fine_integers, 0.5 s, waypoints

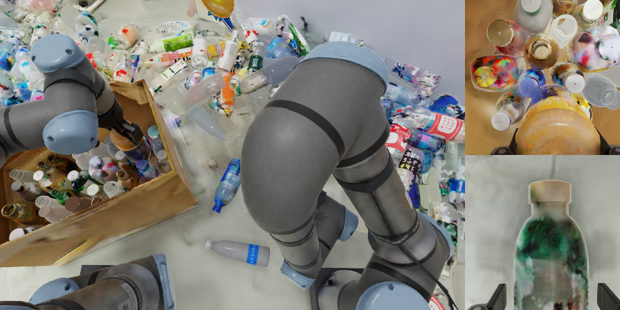R 256 -175 28, -1 0 -100, -91 42 1, 87. L 406 280 309, 0 0 -100, 44 90 0, 67. Camera 87 -17 961, 38 1 -93, 1 -100 0
25600,-17535,2819,16916,-26409,-105,8701,40593,27991,30874,-7130,-30565,10,6738

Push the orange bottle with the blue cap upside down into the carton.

25597,-17548,2310,16916,-26410,-109,8760,40595,27969,28424,-7157,-30576,16,2792
